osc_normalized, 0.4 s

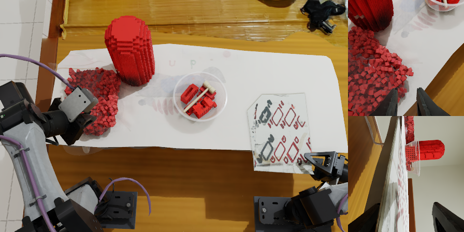R 152 -324 12, 35 94 -2, 6 0 100, 50. L 210 287 173, 44 -47 -77, -72 -69 1, 19. Camera -47 50 933, 33 2 -94, 4 -100 -1

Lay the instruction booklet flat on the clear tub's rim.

[0.000, 0.072, -0.001, -0.001, -0.002, -0.006, -0.11, 0.000, 0.000, 0.000, 0.000, 0.000, 0.000, 0.59]
